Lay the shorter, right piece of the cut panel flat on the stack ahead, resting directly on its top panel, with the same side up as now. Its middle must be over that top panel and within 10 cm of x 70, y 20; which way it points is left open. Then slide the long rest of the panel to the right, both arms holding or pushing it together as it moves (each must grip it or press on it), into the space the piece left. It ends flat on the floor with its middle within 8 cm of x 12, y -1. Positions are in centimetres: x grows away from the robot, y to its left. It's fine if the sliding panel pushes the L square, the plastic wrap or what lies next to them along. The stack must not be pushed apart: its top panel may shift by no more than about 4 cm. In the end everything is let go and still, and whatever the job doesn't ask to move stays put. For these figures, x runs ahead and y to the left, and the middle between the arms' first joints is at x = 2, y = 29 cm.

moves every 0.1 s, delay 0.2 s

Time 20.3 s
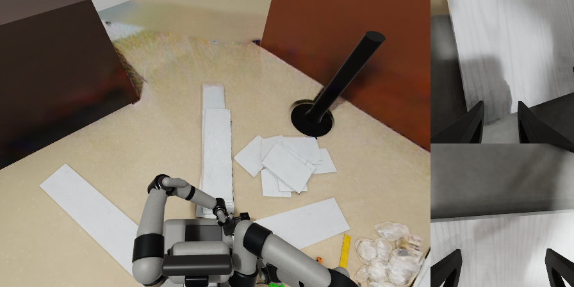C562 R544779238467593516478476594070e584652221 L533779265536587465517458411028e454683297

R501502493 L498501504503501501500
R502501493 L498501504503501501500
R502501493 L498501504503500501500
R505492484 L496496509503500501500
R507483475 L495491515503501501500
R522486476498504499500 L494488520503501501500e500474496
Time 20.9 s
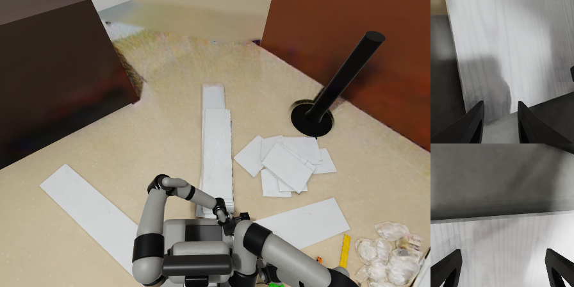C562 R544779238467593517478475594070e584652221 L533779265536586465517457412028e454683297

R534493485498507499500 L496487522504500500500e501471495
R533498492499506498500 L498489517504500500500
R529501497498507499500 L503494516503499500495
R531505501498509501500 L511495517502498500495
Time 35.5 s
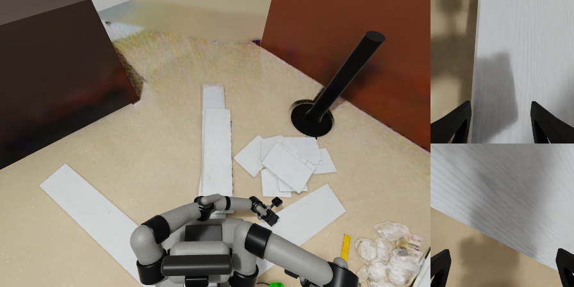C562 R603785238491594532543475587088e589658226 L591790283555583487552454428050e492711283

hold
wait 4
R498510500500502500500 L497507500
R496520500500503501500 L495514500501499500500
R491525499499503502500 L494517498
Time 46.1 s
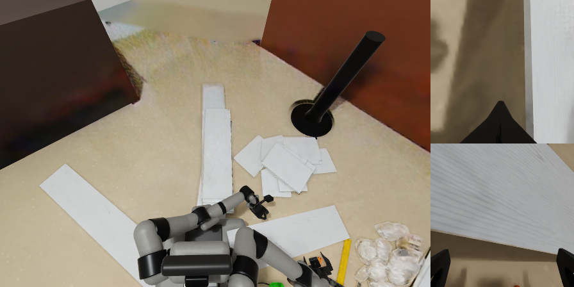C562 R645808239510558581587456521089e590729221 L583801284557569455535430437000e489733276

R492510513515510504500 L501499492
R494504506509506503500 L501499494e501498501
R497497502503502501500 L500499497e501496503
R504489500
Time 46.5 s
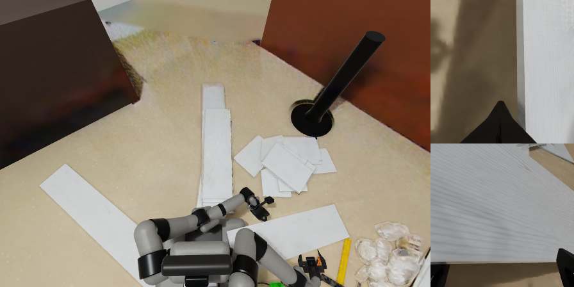C562 R642811244517542589591458502089e587735217 L584800282557568454535430438000e489735275

R507484504 L499499502
R505487505
R503490504
R503490504
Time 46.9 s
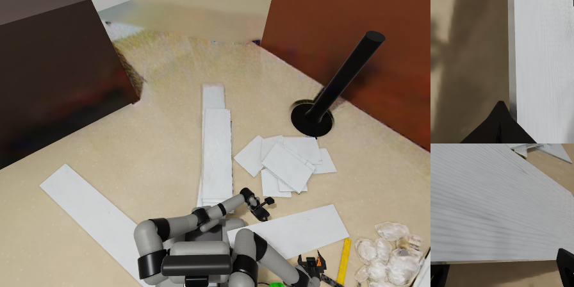C562 R642809244518542589591459501089e588732218 L584800281557568454534430438000e489734275

R504488504
R504487505501500499500
R504488505
R504489506
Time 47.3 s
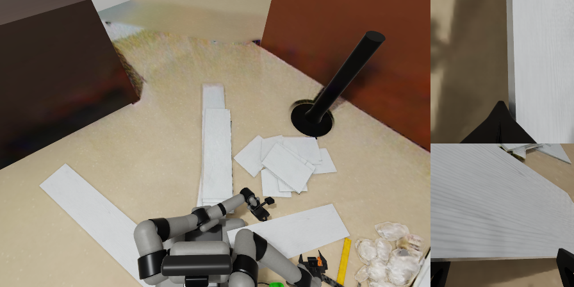C562 R643807243518543588591460501089e590729219 L584800281556569455534430437000e488734275

R505490508502499498500
R503493506
R502495505
R502495505
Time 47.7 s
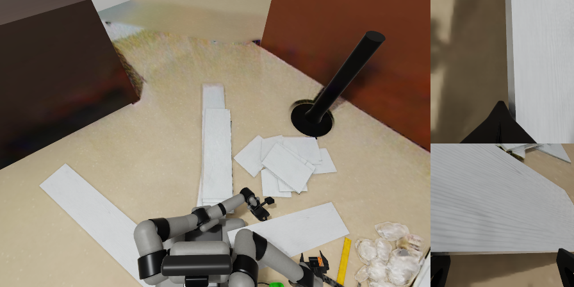C562 R643805243517544588591460502089e592727220 L584800282556569455535431437000e488734275

R502495505
R501496504
R501497504
R500498503
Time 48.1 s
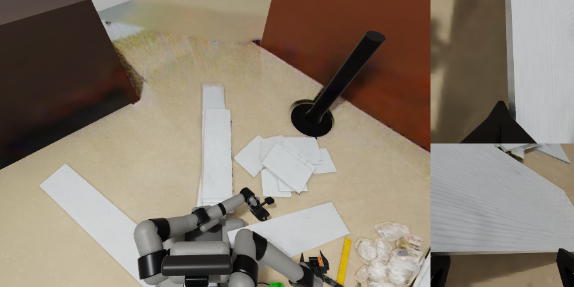C562 R643805243518544588591459502089e592727220 L584800282556569455535431437000e488734275

R500499502
hold
hold
hold
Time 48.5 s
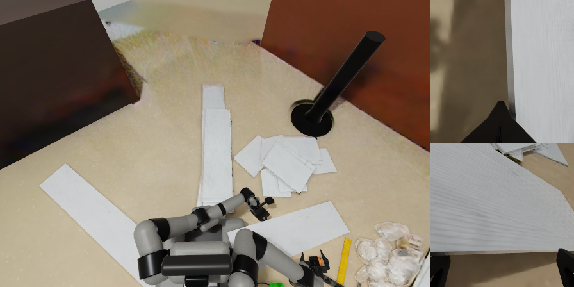C562 R644804244518543589591459502089e592726221 L584800282556570455535431437000e488734275

R501494501
R502487503499499499500
R504481505497497499500
R504480506495496499500
R504477508492494499500
R504475511491492500500
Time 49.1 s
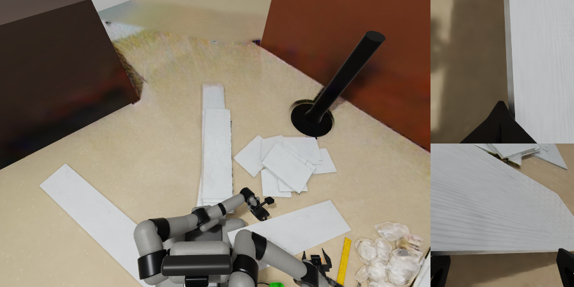C562 R645799246516545588591458505089e595721224 L584800282556570455535431436000e488734276

R506474515490491499494
R506474517489490499494
R505476518488491499495
R505478517487491499500
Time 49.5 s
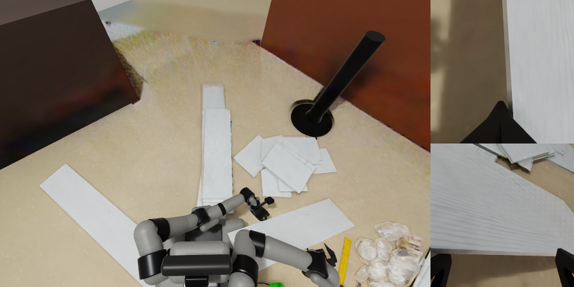C562 R645790250506556583589459521086e599709233 L584800282556570455535431436000e488734276

R501481515489489495494
R499484513491487491494
R498488512492487489490
R497490509492486489494e498471507
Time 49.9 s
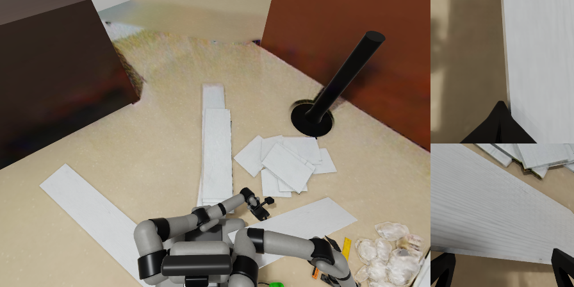C562 R645781257497568574582460540079e600696242 L584800282556570455535431436000e488734276

R497490509493486489490e497467497
R498487516496486489494
R498489520498485490490
R497491516496485490493
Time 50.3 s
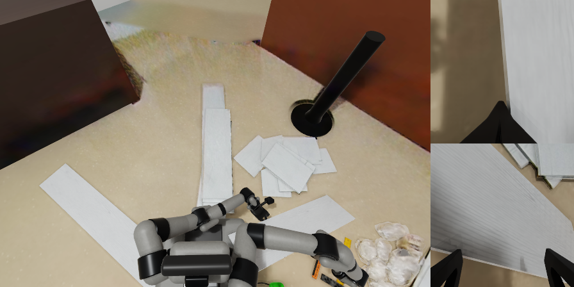C562 R643778259493576564568457559069e599686246 L584800282556570455535431436000e488734276

R496494512495485491489
R495493513496485492493
R498492511496485490489
R497492510497485490492
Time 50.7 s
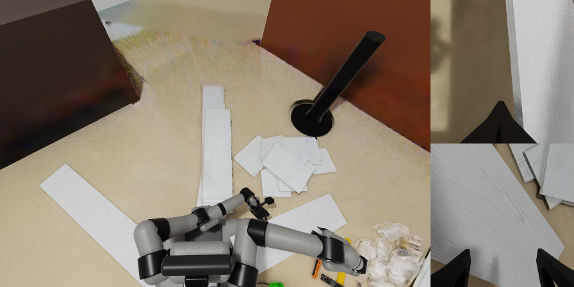C562 R640774266487581557544453577053e597675244 L584800282556570455535431437000e488734276

R496492511497485490488
R497493509497485489492
R495494508497486491488
R495495508498489492492e495487487
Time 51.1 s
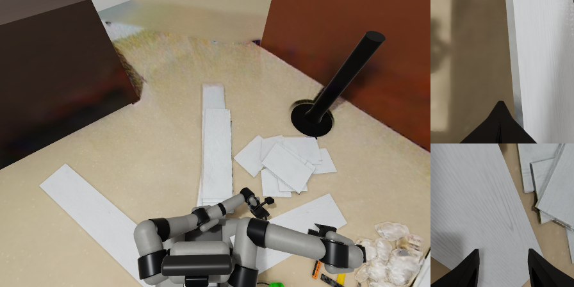C562 R638771270486585551522453585040e596669243 L584800282556570455535431437000e488734276

R495497505498491493500e496489485
R496499505499494496500
R496501509500495497492
R494503504498494497492
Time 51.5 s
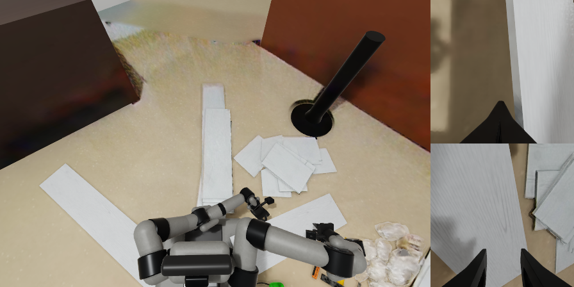C562 R636767272488588545501455589028e593662238 L584800282556570455535431437000e488734276

R494502503498493496495
R497499503498493495500
R499499501498495495500e497496490
R500500501499498497500e499499491
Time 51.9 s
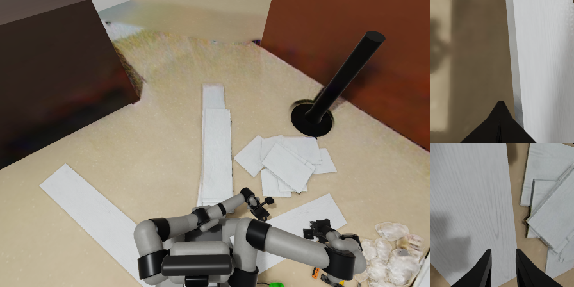C562 R634767274486589543492456589020e593661238 L584800282556570455535431437000e488734276

R501502501
R501504503
R501504500
R501503499
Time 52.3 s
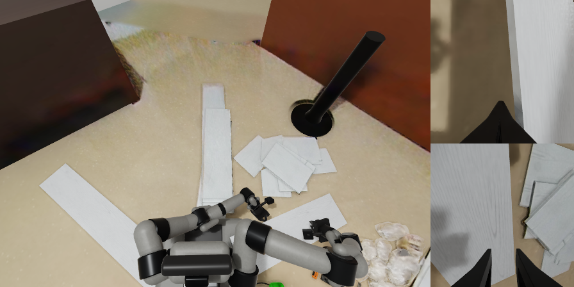C562 R633766274488590541487457589020e592659235 L584800282556570455535431437000e488734276

R501503499
R500502499
R500502499
hold
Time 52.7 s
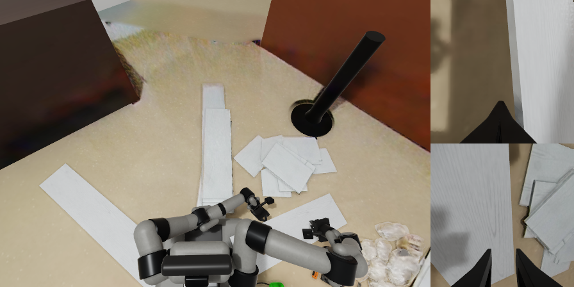C562 R633767275488590542486457589020e592660235 L584800282556570455535431437000e488734276

hold
R502500502e500501501
R506500508502501498500e501502502
R511499517504501497500e502504504
R516497528506502495500e504506506
R522495536507504494500e504508508
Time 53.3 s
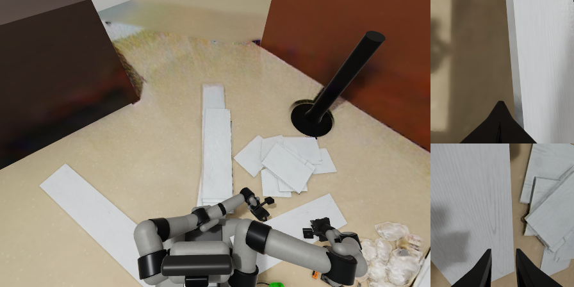C562 R635767276490590542486457589020e593660235 L584800282556570455535431437000e488734276

R526494541508506493500e505509509
R530492546510507492500e506512511
R532490552512508492500e507514512
R535487554513510492500e507517513
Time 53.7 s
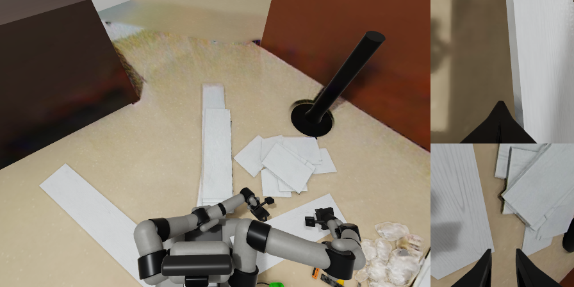C562 R645764292502585553487448584020e594664239 L584800282556570455535431437000e488734276

R538484554514513492500e507518513
R539481553515515493500e507519513
R541479549516517495500e507522513
R542478542517520497500e506524512
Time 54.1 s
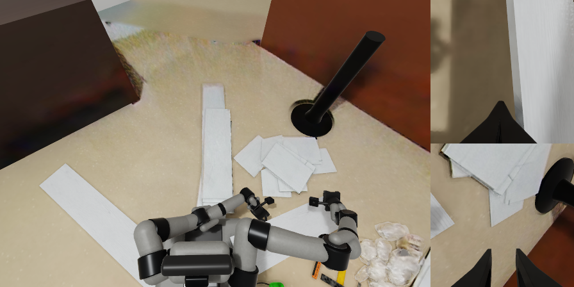C562 R660756315522571567492433574020e597670244 L584800282556570455535431437000e488734276

R544477534518523499500e506525512
R543476528519525502500e506525511
R545477518520527505500e505526509
R547489498518529508500e505529506
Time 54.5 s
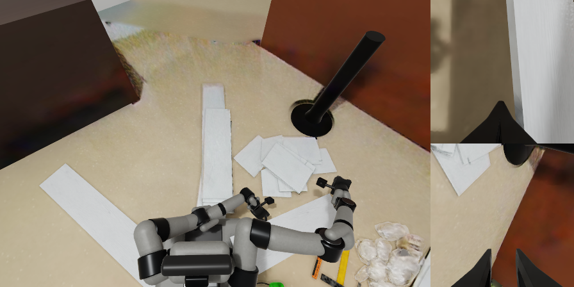C562 R678745332546552572509417555020e599679249 L584800282556570455535431437000e488734276

R546503481517531512500e504531504
R541513469518531516500e502531502
R537521458519532519500e501531500
R531530449519533523500e500531498
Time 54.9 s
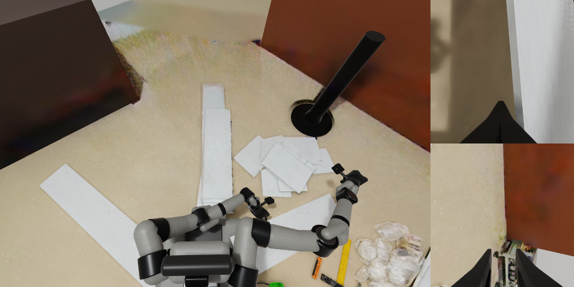C562 R698737332569540560536409519020e601690251 L584800282556570455535431437000e488734276

R523541442519532526500e499531496
R514551437520531528500e498531494
R503558435521531530500e497531491
R492562437522529532500e496530489
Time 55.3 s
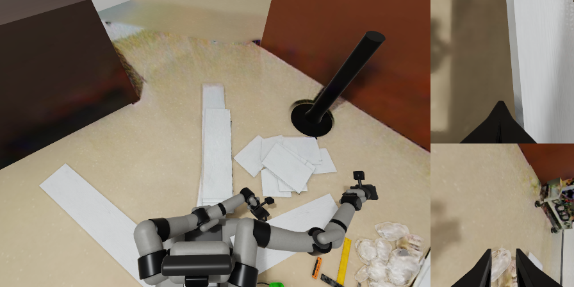C562 R711746312577551539562427471020e601701250 L584800282556570455535431437000e488734276

R483563441523527532500e495528487
R476562444524526531500e494527485
R469557450526524531500e493526482
R466550456527521530500e493524481
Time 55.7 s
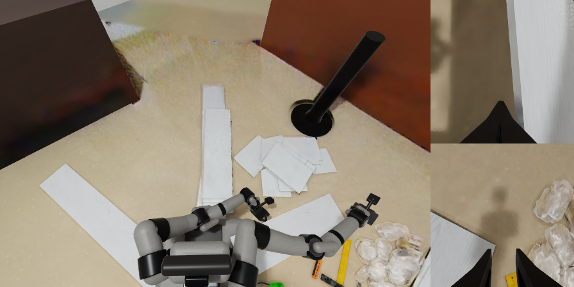C562 R708768288563572530564474428020e599712246 L584800282556570455535431437000e488734276

R465541461527520527500e492522481
R465532466528519525500e491521480
R467523470529517522500e491519479
R469516472528515520500e490517480
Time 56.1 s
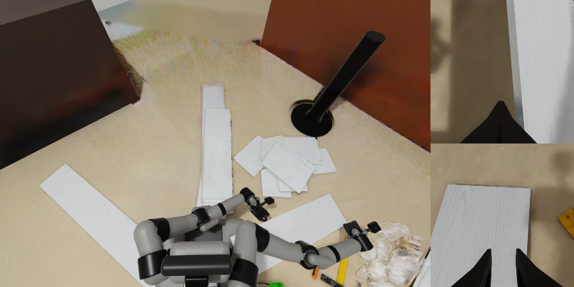C562 R695785272542579545539529413020e597721239 L584800282556570455535431437000e488734276

R474507474527514517500e490515480
R478499476526513514500e490513481
R482493476524512510500e490512482
R484491477522510508500e490511483
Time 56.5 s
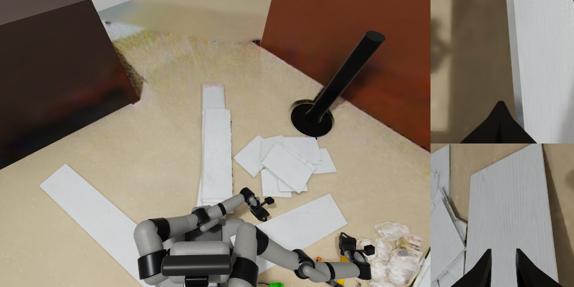C562 R684789262533567567508569428020e593727231 L584800282556570455535431437000e488734276

R486492478520508507500e492508484
R489490478518508505500e493506486
R493487479514507503500e493505488
R494490485511505502500e495504491
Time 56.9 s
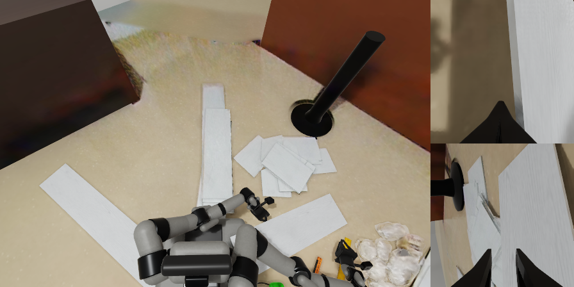C562 R678784253536547581490588453020e590731225 L584800282556570455535431437000e488734276

R495493489508503501500e496502493
R498495492505502500500e498501495
R499499496e500500497
hold
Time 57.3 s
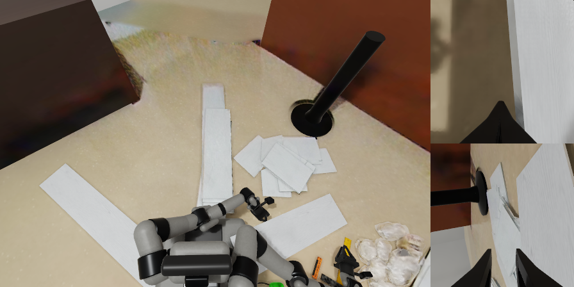C562 R676780248540536584486593467020e588733222 L584800282556570455535431437000e488734276

hold
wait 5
R488508499501497502506
R476516498502494503506
R468522496502493503510
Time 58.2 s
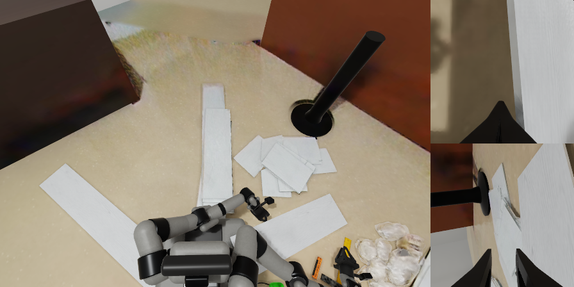C562 R676780247540535585485594469021e587733221 L584800282556570455535431437000e488734276

R467524494501493503507
R467524494501492504510
R468523495501492504507
R469521495501492503510
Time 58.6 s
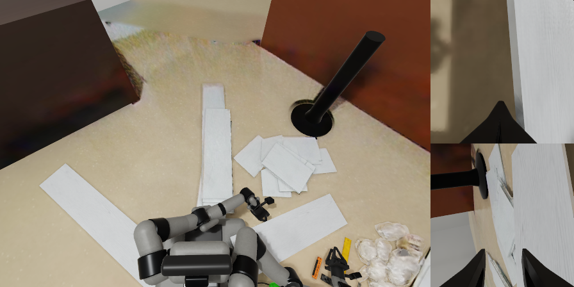C562 R664788246530533589485594470031e582738215 L584800282556570455535431437000e488734276

R469522495502493503507
R481514495500496501505
R484513495500496501507
R484511499501495501507
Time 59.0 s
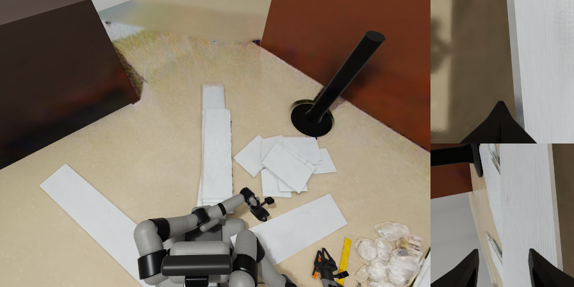C562 R652796245519532593483594472042e578740209 L584800282556570455535431437000e488734276

R482513499500495501500
R491506499
R492506499500497500507
R491507499500497501507
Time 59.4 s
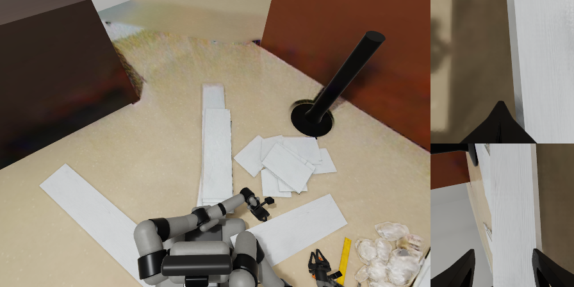C562 R646800244514531594483594472048e576741205 L584800282556570455535431437000e488734276

R490508499499497500500
R494503501500497499500
R494503501
R494506498
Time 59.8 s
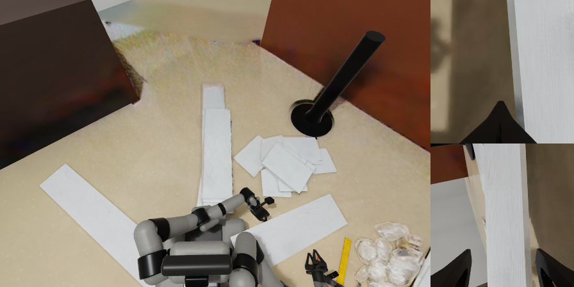C562 R643802243511530595483594472054e575741204 L584800282556570455535431437000e488734276

R495504501500498500500
R494505500e500502504
R495505499e499503504
R500499504
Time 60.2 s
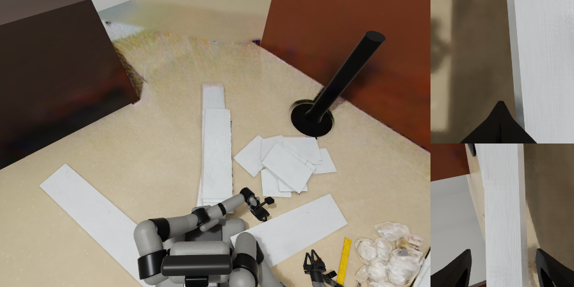C562 R640804242509531595482594471054e574742203 L584800282556570455535431437000e488734276

R500499504
R499499502
R499499502
hold
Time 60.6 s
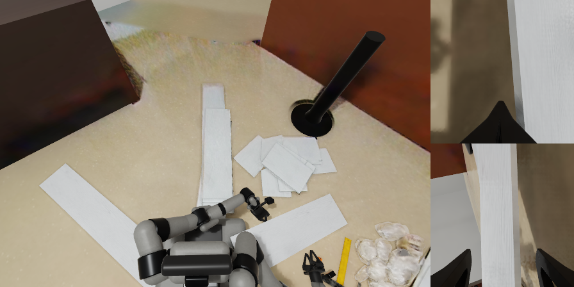C562 R640805242508531595483594471054e574742204 L584800282556570455535431437000e488734276

R500499502
hold
hold
hold
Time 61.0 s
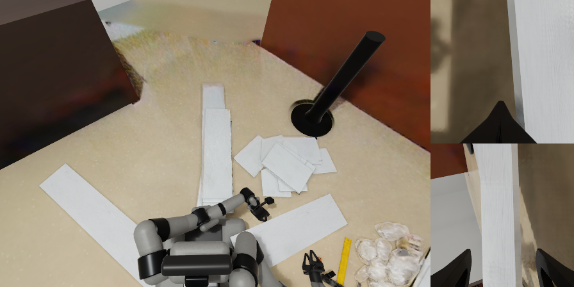C562 R640805242508530595483594472054e574743204 L584800282556570455535431437000e488734276

hold
R497502508
R493503517
R491503522
R491504521
R493503517
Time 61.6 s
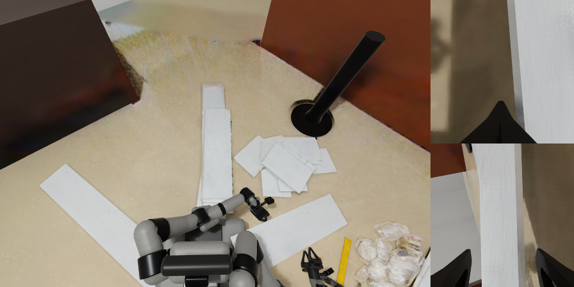C562 R638805247508531595483594471054e571745205 L584800282556570455535431437000e488734276

R494502514
R495501512501499500496
R495501511
R499495506500500500485
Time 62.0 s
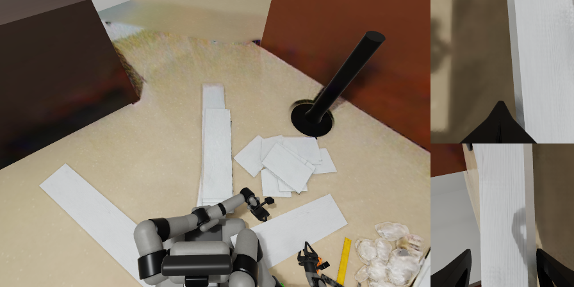C562 R635806253508530595483594471053e567749208 L584800282556570455535431437000e488734276

R502489502500500500487
R505484501501500500479
R505482503501500500486
R506480505502500499481
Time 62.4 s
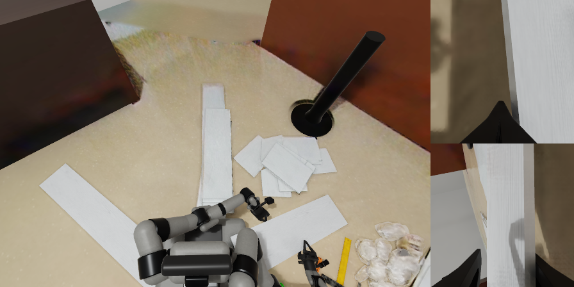C562 R635804255507531595483594470034e566750209 L584800282556570455535431437000e488734276

R505483506502500499489
R503489505502500500481
R502493504502500500488
R502496503501500499493e500499496
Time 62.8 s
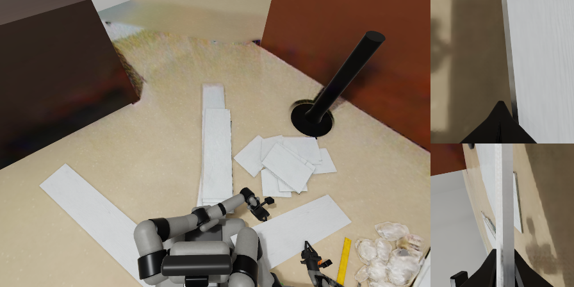C562 R636799255507532595482594470010e566750210 L584800282556570455535431437000e488734276

R501498501501500500493e499499495
R501498500501500500493
hold
R501498501
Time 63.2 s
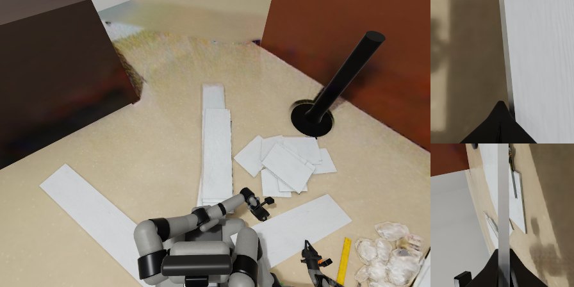C562 R636798256507530595482594471007e566750210 L584800282556570455535431437000e488734276

hold
hold
hold
hold
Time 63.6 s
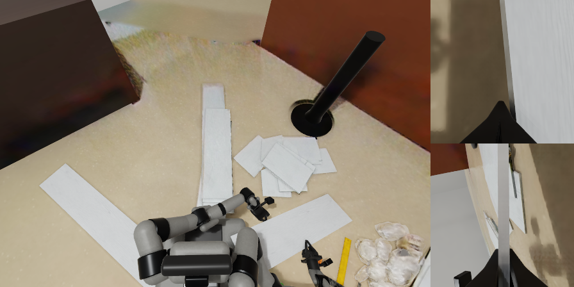C562 R636798256507530595483594471007e566750210 L584800282556570455535431437000e488734275

L497497514508501500500
L493494529515501499500
L493496525513501500500
L489498526513500501500
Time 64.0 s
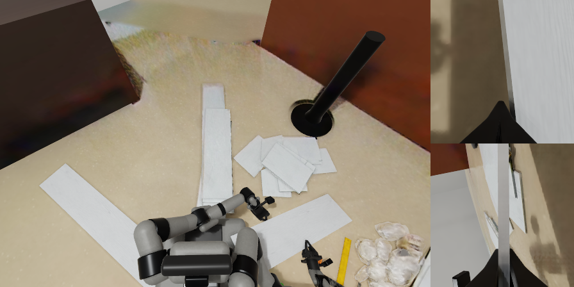C562 R636798256507530595482594471007e566749210 L584799284557571458533434433000e487735276

L488497530517501501500
L490497526514500500500
Re498499493 L487497525513500500500
Re498498492 L480499529516500500500
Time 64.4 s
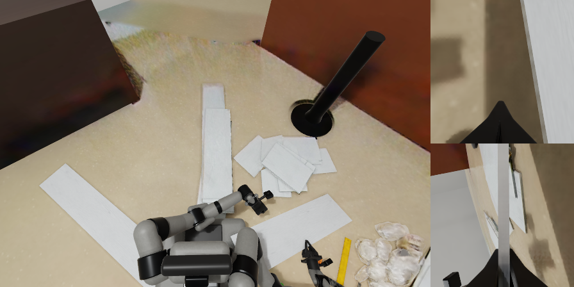C562 R636798256507530595482594471007e566749210 L581796294557577472533447422000e482737277

L481500528514500501500
R500498500 L477500525513501501500
R499496501 L473499525514501500500
R499495502 L467499529515500500500
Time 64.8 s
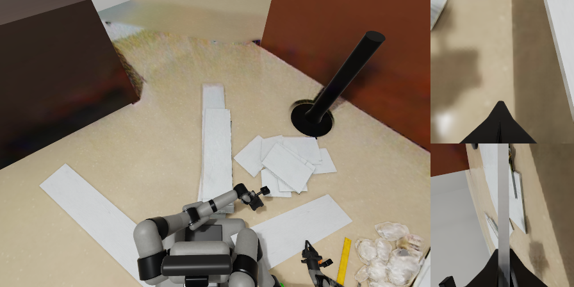C562 R636798256507530595482594471007e566749208 L575795303558580485532461414000e475739278

R499496503 L476504518509500502500
R498495504 L476502518509500502500
R498493505e495501495 L475497521512501500500
R499491507e495501494 L467497528515500500500
